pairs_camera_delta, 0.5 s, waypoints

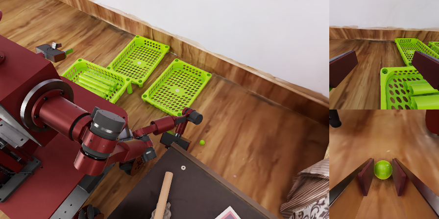R 23 278 1276, -33 92 22, -87 -39 29, 28. L -626 -389 1433, 49 -47 73, 86 42 -30, 92. Camera 1229, 0 -57 -82

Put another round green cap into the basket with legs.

R: position x=+0 y=-13 z=-15 rotation rx=-0.7 ry=+0.1 rz=+0.1 grip=-28 | L: rotation rx=-0.1 ry=+0.0 rz=+0.0
